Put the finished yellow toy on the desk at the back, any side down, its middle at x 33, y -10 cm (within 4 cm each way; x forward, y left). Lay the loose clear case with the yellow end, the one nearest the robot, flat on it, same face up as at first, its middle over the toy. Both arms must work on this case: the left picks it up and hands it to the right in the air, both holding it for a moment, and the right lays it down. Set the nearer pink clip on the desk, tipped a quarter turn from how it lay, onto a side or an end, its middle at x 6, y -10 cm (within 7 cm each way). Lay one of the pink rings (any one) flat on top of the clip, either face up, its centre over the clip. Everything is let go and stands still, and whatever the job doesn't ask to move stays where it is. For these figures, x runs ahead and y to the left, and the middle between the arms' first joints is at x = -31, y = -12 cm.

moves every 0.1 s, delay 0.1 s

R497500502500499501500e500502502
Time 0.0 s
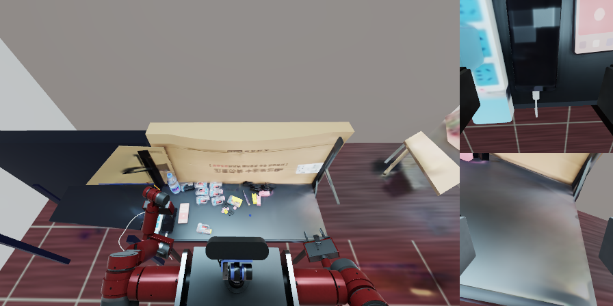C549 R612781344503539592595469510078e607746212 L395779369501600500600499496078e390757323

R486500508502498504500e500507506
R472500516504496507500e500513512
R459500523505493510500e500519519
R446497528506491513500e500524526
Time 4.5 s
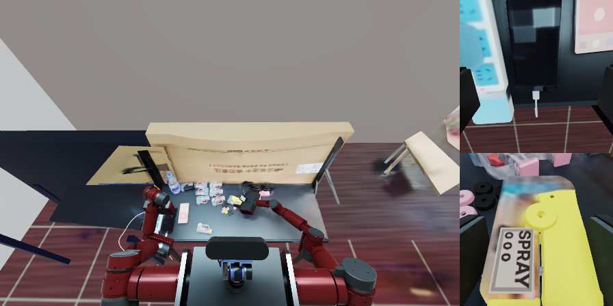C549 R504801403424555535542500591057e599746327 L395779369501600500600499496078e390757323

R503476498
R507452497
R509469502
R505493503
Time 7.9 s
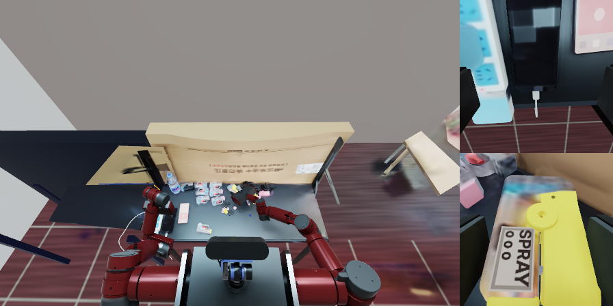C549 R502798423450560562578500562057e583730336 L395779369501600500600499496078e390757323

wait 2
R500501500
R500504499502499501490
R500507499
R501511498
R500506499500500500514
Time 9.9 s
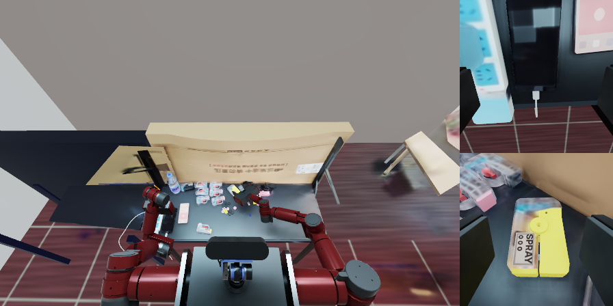C549 R505791419449559563578500563053e595730337 L395779369501600500600499496078e390757323

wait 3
L503500502500503500500e500500501
L512501507501513501500e500499502
L524503511503525501500e499498504
L536505512503535502500e499497505
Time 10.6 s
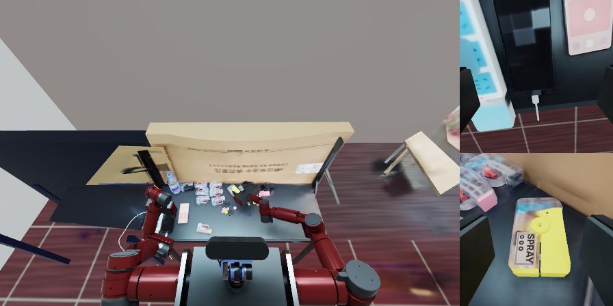C549 R505791419449559563578500563053e595730337 L399779371501600502598500481078e390756324

L545508510503542503500e500496507
L551512505502547502500e500496507
L554516497501549502500e500495507
L553519489500549503500e501495507
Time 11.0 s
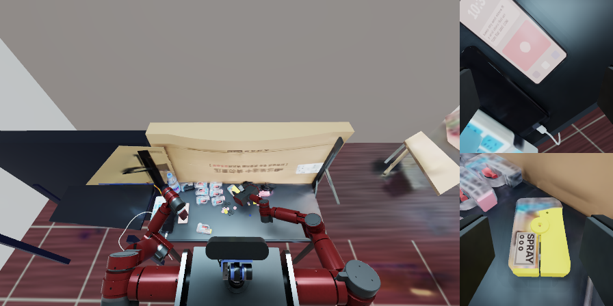C549 R505791419449559563578500563053e595730337 L420784374501600506565504424078e390755326

L548522481498546503500e502496507
L542522476497542502500e502497505
L532520475497535502500e501497504
L522516479498526501500e501498503
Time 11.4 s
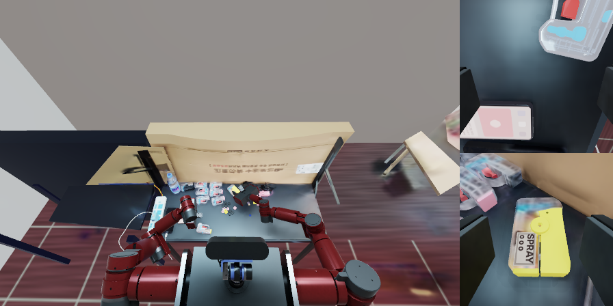C549 R505791419449559563578500563053e595730337 L441793365501600502502502400078e391753329

L511509488499515501500e500499501
L503504495499505501500e501500501
hold
hold
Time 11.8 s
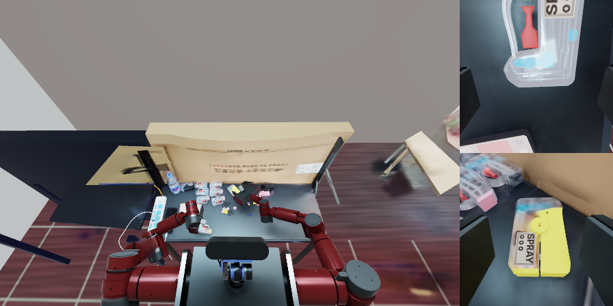C549 R505791419449559563578500563053e595730337 L445796360500600500482500402078e392753329

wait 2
L501505500500500500491
L501511499500500500491
L501513498e507513487
L500513498e510515485
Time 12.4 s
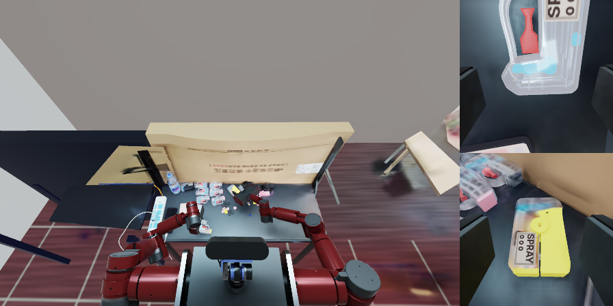C549 R505791419449559563578500563053e595730337 L445799360500600501482501402070e392754328

L502513497
L501514499
L500511500
L499504499500500500460e506508491
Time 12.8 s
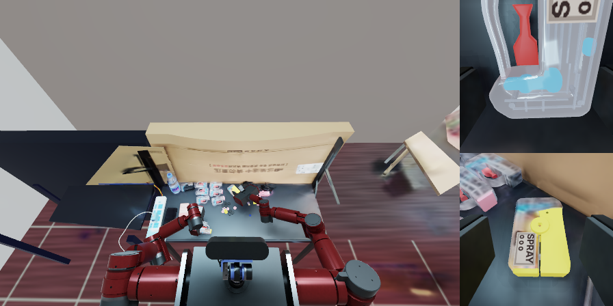C549 R505791419449559563578500563053e595730337 L446805360500600500482500402070e394758324

L499501499500500500460e507507492
L502501498500499499460
L500500500500500500460
L500500500500500500460
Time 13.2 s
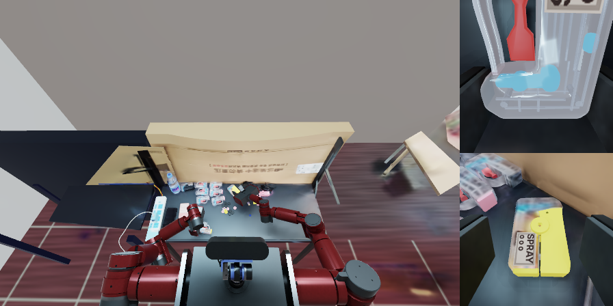C549 R505791419449559563578500563053e595730337 L445805360500600501482501402056e396759323

L509481511500505500490
L518463522500511500490
L523455528501512499490
L523455527501511500490e530469526
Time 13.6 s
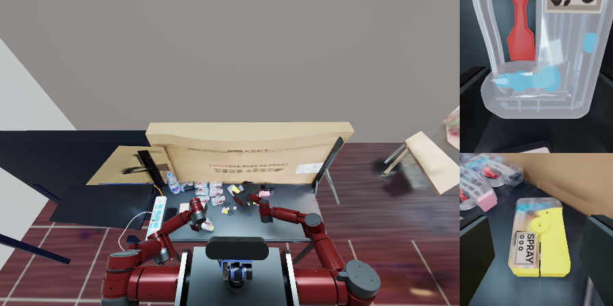C549 R505791419449559563578500563053e595730337 L450796365500600500472500404056e400754329

L514473517501506500490e520483513
L507492505
hold
hold
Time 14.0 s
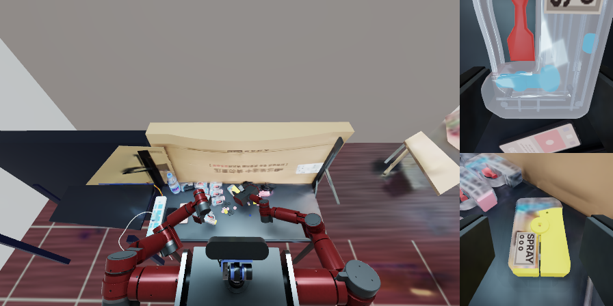C549 R505791419449559563578500563053e595730337 L455787370500600500465500406056e407747335

hold
R498501495500498499500e500498501
R491504482499495499500e503500500
R484506466499492499500e506503499
R478506450500489499500e509505498
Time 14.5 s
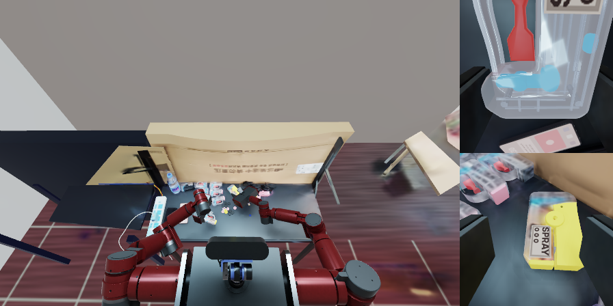C549 R502792413446560560574499567053e596730337 L455787370500600500465500406056e407747335

R476503439500486500500e511507497
R476499432500485501500e512507497
R477493427501485502500e512507496
R480487429501485503500e512507496
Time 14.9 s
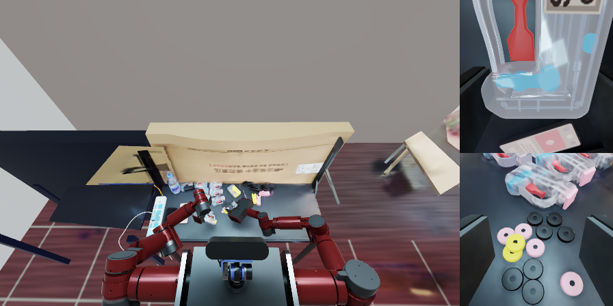C549 R491792386435559548558498581053e601733336 L455787370500600500465500406056e407747335

R484483433501486504500e512507496
R490481444501489505500e511506496
R493483457500492504500e508504497
R497490476500496502500e504502498
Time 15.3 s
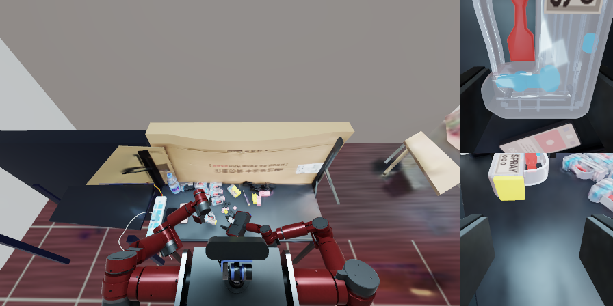C549 R484784359424554535542499591053e605736335 L455787370500600500465500406056e407747335

R499496491e502501499
hold
hold
hold
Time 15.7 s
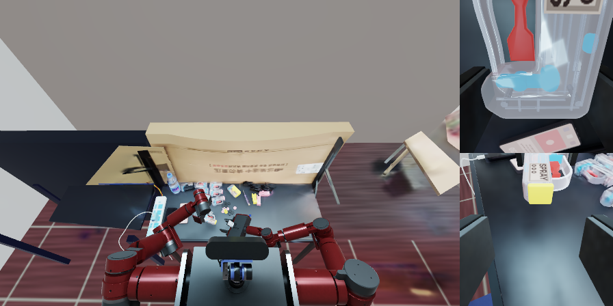C549 R484783355422553534540500592053e605736334 L455787370500600500465500406056e407747335

hold
R491503504e491500500
R470507513e470498501
R456507517e455496501
R463501512e463496499
R483498504e484498499
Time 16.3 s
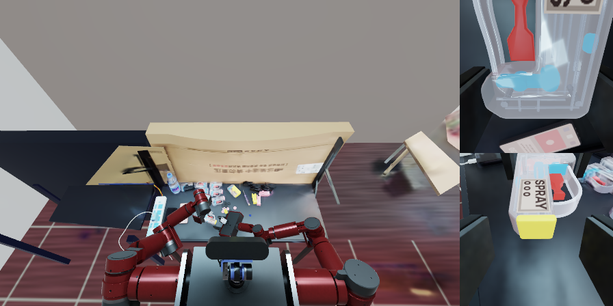C549 R472785361422553534540500592053e595735335 L455787370500600500465500406056e407747335

R496499500
hold
hold
hold
R500500500500499500460
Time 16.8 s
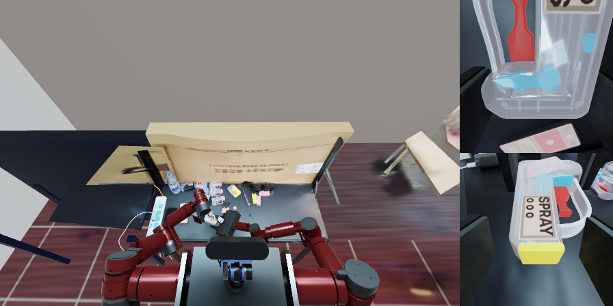C549 R469785362422553534540500592053e591735334 L455787370500600500465500406056e407747335

R500500500500500500460
R500500501500500500464
R500500500500500501472
R500500500500500500472
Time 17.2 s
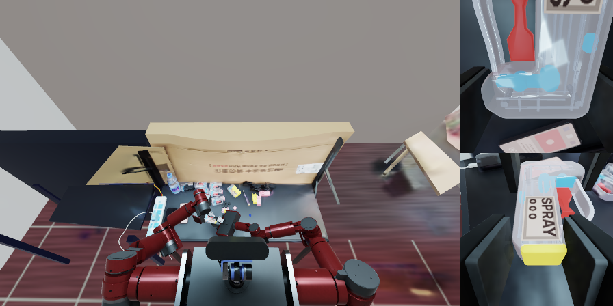C549 R469785361422553533539500592029e591735334 L455787370500600500465500406056e407746335

R500500499499500500472
hold
hold
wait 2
L499500500500500500514
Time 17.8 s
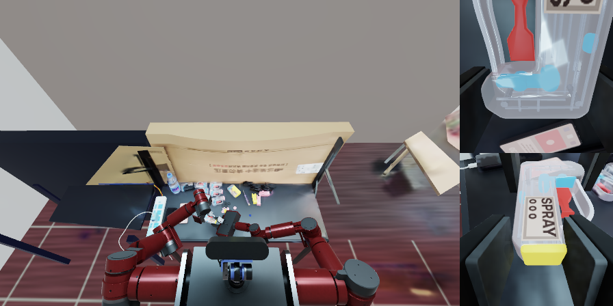C549 R469785361422553533539500592029e591735334 L455787370500600500465500406056e407746335

L499500500500500500511
L500500500500500500506
hold
hold
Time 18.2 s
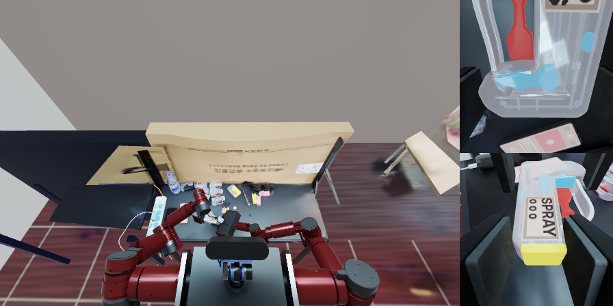C549 R469785361422553533540500592029e591735334 L455787370500600500465500406067e407746335

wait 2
L493486502
L486472505
L485468508501500499467
L485468508501500499467
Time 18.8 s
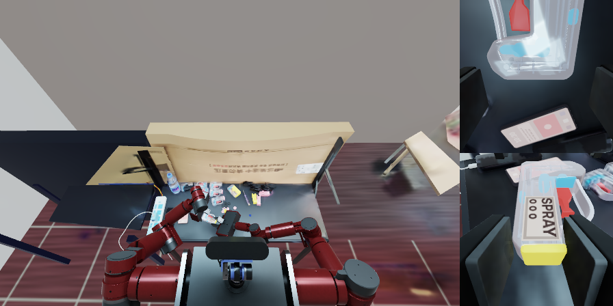C549 R469785361422553533539500592029e591735334 L451779371500600500464500407058e406744337

L491482506500500500484
L498496503
hold
hold
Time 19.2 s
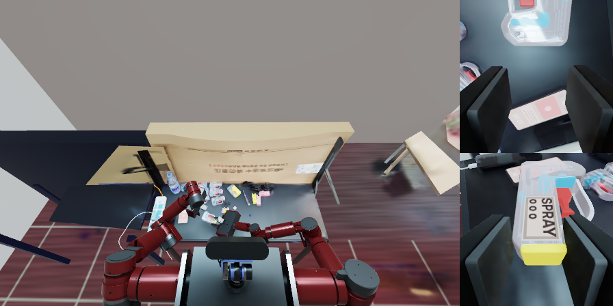C549 R469785361422553533539500592029e591735334 L448773373500600500464500407035e405741339

hold
R501501509500502500490e499501499
R507503533501510500490e497504497
R516506559501518500490e495507495
R526509575500524501490e494508493
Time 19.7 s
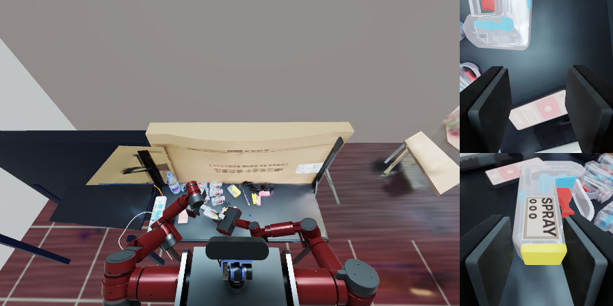C549 R472786372426553542549499587029e590736333 L448773373500600500464500407035e405741339

R538512582500528501490e493510492
R548514579500528500490e493510491
R552514566499525500490e494509492
R545512547499520500490e496507493
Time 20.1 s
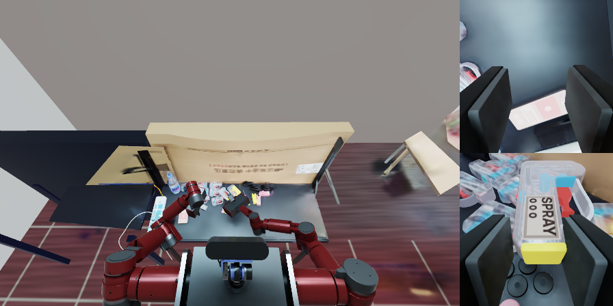C549 R491791406449552568580499560029e588740330 L448773373500600500464500407035e405741339

R529509527500513500490e496504496
R509504508500504500490e498502498
hold
hold
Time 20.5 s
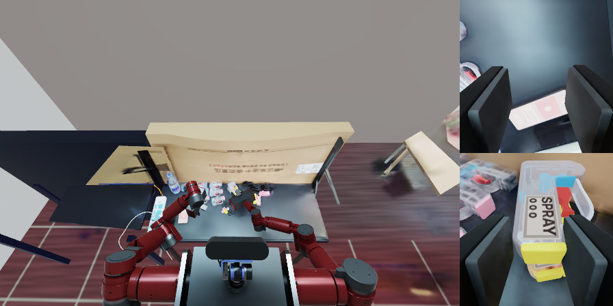C549 R501794416460552575588499547029e586742329 L448773373500600500464500407035e405741339

hold
hold
R500502500
R500505500
R500507500
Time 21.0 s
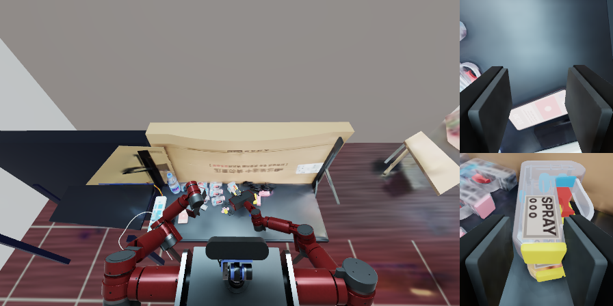C549 R501794416460552575588499547029e586742328 L448773373500600500464500407035e405741339

R500508500
R500505500499500500516
R500501500499500500516
R500499500500499500510
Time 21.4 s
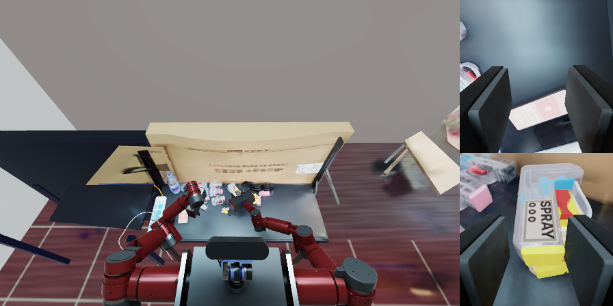C549 R501797416460553575588500547040e585743328 L448773373500600500464500407035e405741339

hold
Re498503497
Re498503497
R506483488
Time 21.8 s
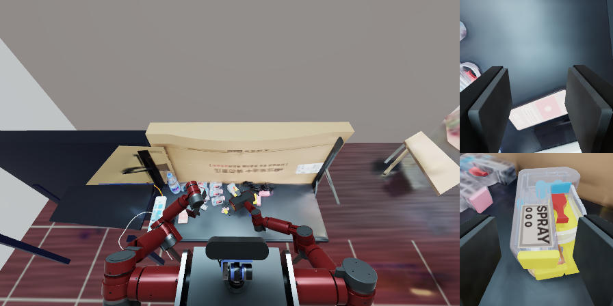C549 R501796416459553575588500548045e587743328 L448773373500600500464500407035e405741339

R513463477
R516456477501500500533
R516456477501500500533
R510474488500500500517e514504498
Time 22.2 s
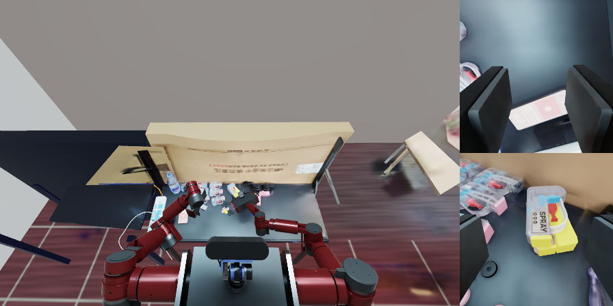C549 R506782406460553575588499548070e597742330 L448773373500600500464500407035e405741339

R503492500e503506495
hold
hold
hold
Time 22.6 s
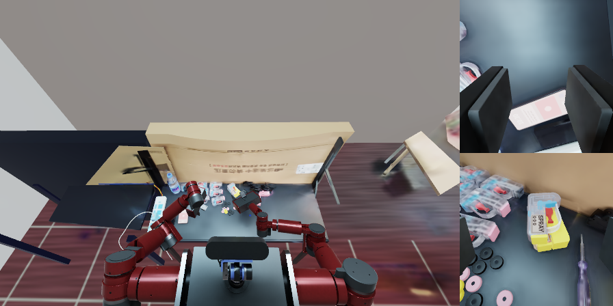C549 R507778404460553575588499548078e600742330 L448773373500600500464500407035e405741339

hold
hold
hold
hold
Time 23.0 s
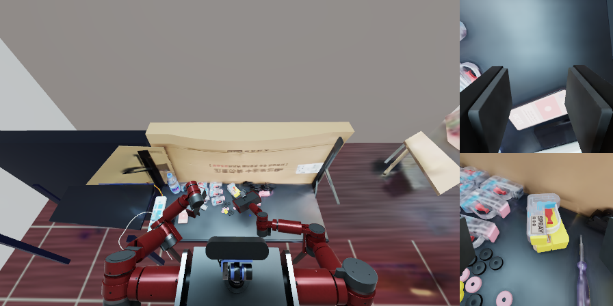C549 R507778405460553575588500548078e600742330 L448773373500600500464500407035e405741339

R507505501498503500500e501499500
R524515502493512500500e503495504
R545525502488523499500e504490508
R559528500487529497500e504486510
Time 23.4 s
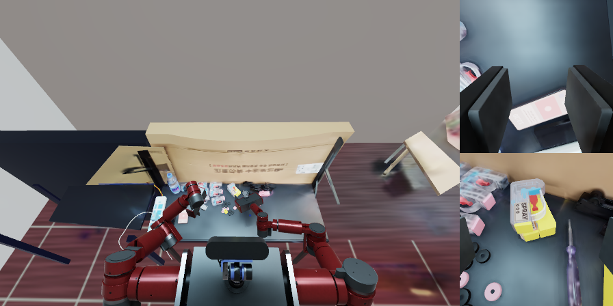C549 R515783405471559575594503534078e601741331 L448773373500600500464500407035e405741339

R564524497490529496500e505486510
R557516495494525496500e506488508
R538508496497516497500e503492505
R513501499499506499500e502497502
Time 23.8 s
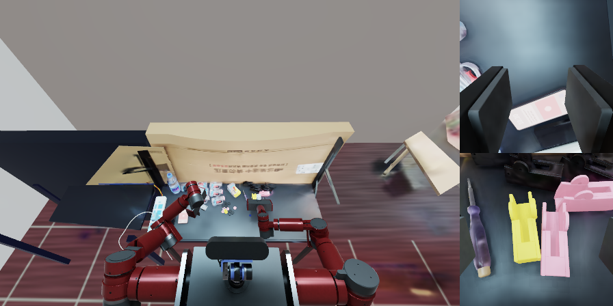C549 R540793402504570571600500494078e602736334 L448773373500600500464500407035e405741339

R502500501
hold
hold
hold
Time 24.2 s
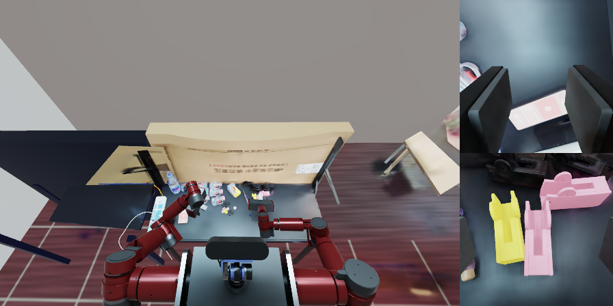C549 R542793402507571571600499491078e602736335 L448773373500600500464500407035e405741339

R501503505500500500460
R502506510500500500460
R502505508500500500460e498511493
R501502503500500500464e499512493
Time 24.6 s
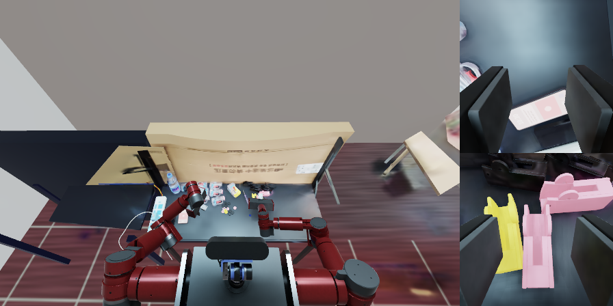C549 R543794405507570571600500491036e602736334 L448773373500600500464500407035e405741339

R499503498499500500478
R500507500500500500495
R500512500
R501510500
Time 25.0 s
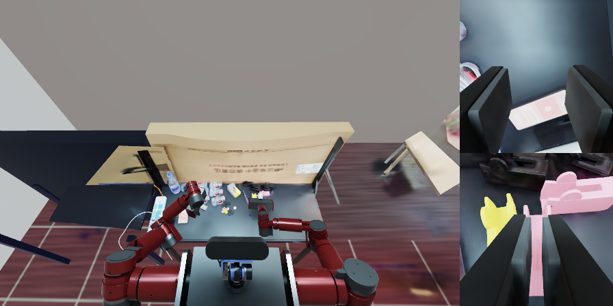C549 R543796405506571571600500491006e601739332 L448773373500600500464500407035e405741339

R502504494e501513491
R503501489e504515489
R501503487
R502502490
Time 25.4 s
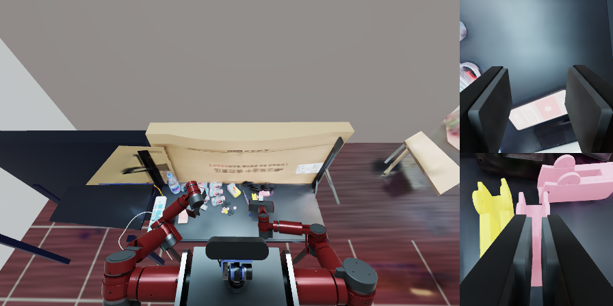C549 R543798403506570571600500491005e602743329 L448773373500600500464500407035e405741339

R503501491
R503501492
R502501495e501508493
R501496498e500506495
